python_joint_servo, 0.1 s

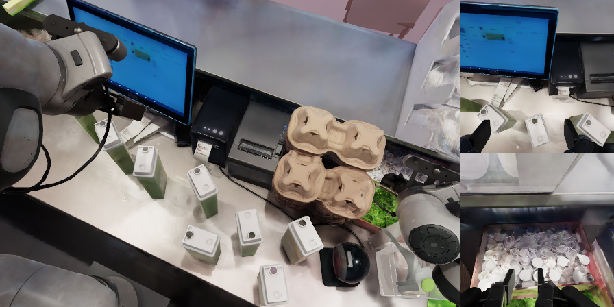R joints 106 -47 -107 -141 -133 138 102, 580 -266 120, 70 -9 -71, -8 -100 4, 32. L joints 9 -63 3 -163 -1 127 10, 349 369 395, 46 2 -89, 2 -100 -1, 89. Camera 105 27 906, 41 18 -89, 41 -91 0
right.servo_j([1.848, -0.822, -1.862, -2.455, -2.322, 2.405, 1.785])
right.gripper.move(0.032)
left.servo_j([0.153, -1.097, 0.059, -2.841, -0.018, 2.222, 0.172])
left.gripper.move(0.089)

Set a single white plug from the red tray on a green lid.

right.servo_j([1.918, -0.909, -1.942, -2.367, -2.356, 2.471, 1.725])
right.gripper.move(0.031)
